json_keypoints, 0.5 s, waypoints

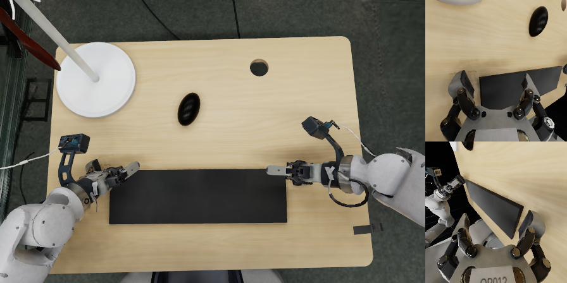R 393 -175 60, 11 78 -61, 1 -62 -79, 111. L 416 205 38, 54 -38 -75, 1 -89 46, 109. Camera 313 -27 873, 19 1 -98, -1 -100 -1
{"right": {"points": [379.3, -269.2, 133.4, 392.3, -134.9, 111.5, 393.7, -215.8, 8.4]}, "left": {"points": [350.3, 250.8, 127.5, 416.0, 147.9, 67.1, 415.3, 262.5, 8.4]}}

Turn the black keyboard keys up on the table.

{"right": {"points": [377.5, -269.0, 123.7, 390.6, -135.0, 101.0, 391.4, -215.6, -1.1]}, "left": {"points": [350.9, 248.4, 122.2, 415.4, 145.0, 60.7, 415.8, 261.4, 2.8]}}
